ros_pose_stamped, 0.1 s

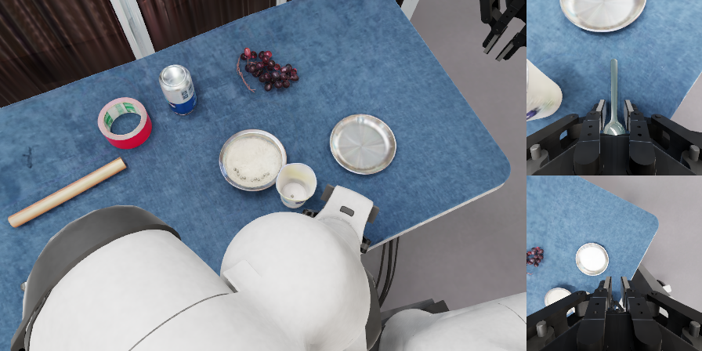R 336 -419 381, 0 0 -100, -88 -47 0, 13. L 263 -208 23, 31 -35 -89, -75 -66 0, 24. Camera 112 5 859, 33 -13 -93, -37 -93 0
right_pose: {position: {x: 0.3365, y: -0.4191, z: 0.3813}, orientation: {x: 0.857, y: -0.516, z: -0.002, w: 0.001}}
right_gripper: {position: 0.0130}
left_pose: {position: {x: 0.2626, y: -0.2083, z: 0.0226}, orientation: {x: 0.885, y: -0.401, z: 0.218, w: 0.097}}
left_gripper: {position: 0.0238}

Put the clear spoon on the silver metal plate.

right_pose: {position: {x: 0.3366, y: -0.4191, z: 0.3813}, orientation: {x: 0.857, y: -0.516, z: -0.002, w: 0.002}}
right_gripper: {position: 0.0132}
left_pose: {position: {x: 0.2627, y: -0.2083, z: 0.0226}, orientation: {x: 0.885, y: -0.401, z: 0.218, w: 0.097}}
left_gripper: {position: 0.0218}
